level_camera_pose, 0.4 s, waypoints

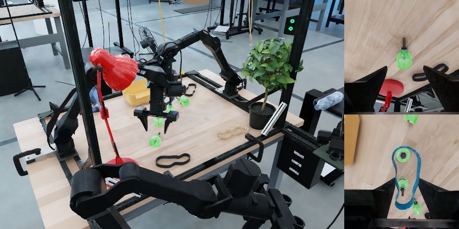R -35 673 1205, -1 100 0, 87 1 -50, 48. L -76 709 999, -5 97 -23, 96 -1 -27, 79. Camera 784, 0 53 85, 100 1 0
R491668551499600500587501450048 L481677500495597477596499473079

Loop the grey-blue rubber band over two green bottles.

R492673552499600500587501451038 L480681499494597477596500473069
